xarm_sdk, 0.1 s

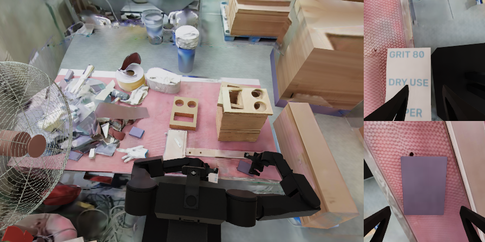R 353 -404 61, 7 20 -98, 95 -32 0, 95. L 252 -114 61, -5 -50 -86, -100 10 0, 47. Camera -183 37 1282, 57 3 -82, 10 -99 3
right.set_servo_cartesian([352.7, -404.1, 61.0, 179.8, -12.1, 71.1])
right.set_gripper_position(808)
left.set_servo_cartesian([252.2, -113.6, 61.0, -179.8, -30.1, -95.8])
left.set_gripper_position(398)

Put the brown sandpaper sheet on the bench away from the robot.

right.set_servo_cartesian([353.3, -405.1, 60.7, 179.8, -12.2, 71.1])
right.set_gripper_position(819)
left.set_servo_cartesian([253.9, -113.0, 59.7, -179.6, -30.0, -95.7])
left.set_gripper_position(407)
